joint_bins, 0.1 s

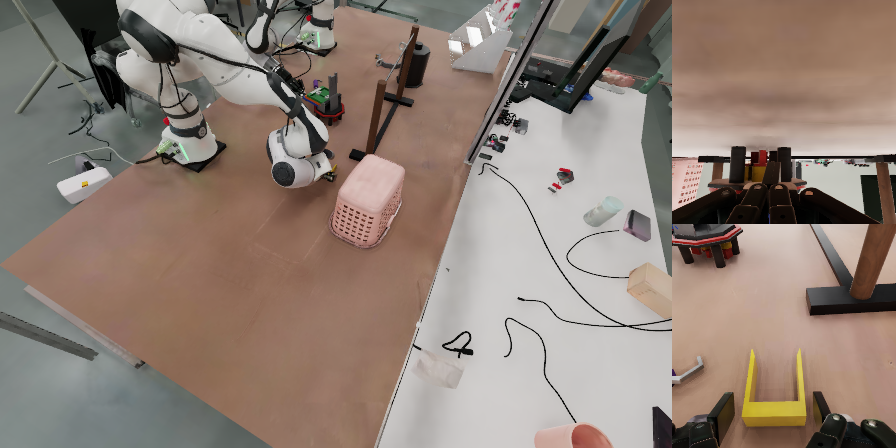R joints -36 36 33 -130 53 140 -145, 487 -385 24, -2 77 -64, 100 2 0, 69. L joints -70 46 -25 -116 91 98 23, 195 -10 35, 90 -2 -43, 2 100 0, 0. Camera 861 -1149 871, -22 54 -81, 89 44 6

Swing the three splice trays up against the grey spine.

128 129 128 128 128 128 128 201 128 128 128 128 128 128 128 0
